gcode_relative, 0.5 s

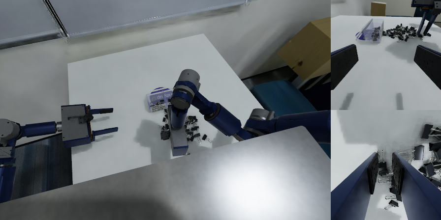R 323 -105 35, 0 0 -100, 99 -14 0, 19. L 464 124 85, 11 -93 -35, -99 -12 0, 86. Base. Head -14 58. Camera 117 -14 655, 51 -13 -85, -24 -97 0

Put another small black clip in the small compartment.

T1 G91 G1 X-8.0 Y2.0 Z-2.5 A0.0 B0.0 C2.2 S19.0
